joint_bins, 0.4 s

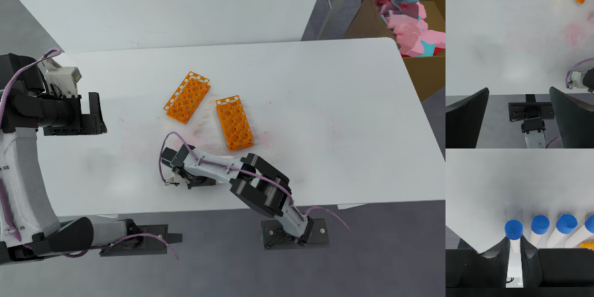R joints 60 123 89 -65 4 -29, 189 -5 24, -2 -17 -99, 100 -1 -2, 14. L joints 10 86 111 -87 4 11, 280 326 314, 48 1 -88, -2 -100 -2, 87. Camera -5 -40 852, 36 0 -93, -4 -100 -2

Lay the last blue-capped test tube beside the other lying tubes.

128 132 129 127 128 128 0 128 128 128 128 128 128 255
